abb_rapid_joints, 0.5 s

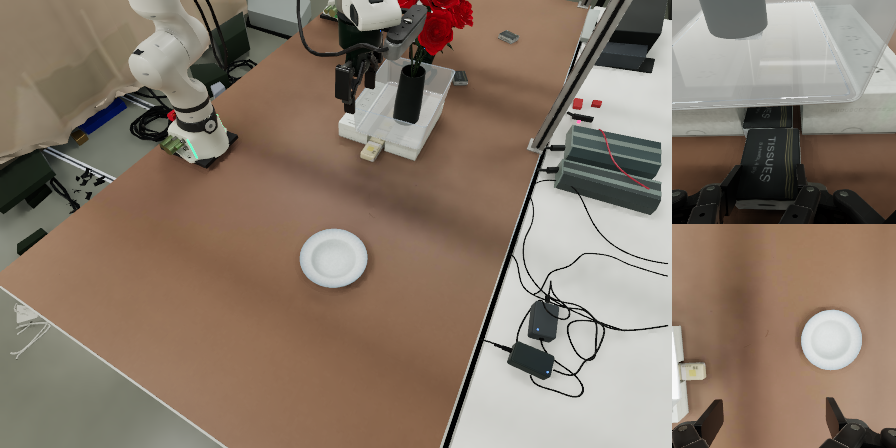R joints 7 4 -13 -93 1 98 -5, 586 -579 426, 3 -1 -100, 0 -100 1, 88. L joints 24 69 -60 -119 -25 180 112, 489 85 24, 1 -79 -61, -100 -1 0, 49. Camera 855 -1141 872, -30 50 -81, 87 49 -2
T_ROB_R: MoveAbsJ [7.1,4.3,-12.8,-92.5,0.6,97.9,-5.0], vmax, fine, tool0;
T_ROB_R: g_MoveTo 88.3;
T_ROB_L: MoveAbsJ [23.6,68.8,-59.7,-119.5,-25.0,179.6,111.8], vmax, fine, tool0;
T_ROB_L: g_MoveTo 49.4;

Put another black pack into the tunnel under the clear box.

T_ROB_L: MoveAbsJ [23.4,69.3,-59.6,-119.4,-23.8,180.5,110.7], vmax, fine, tool0;
T_ROB_L: g_MoveTo 49.6;
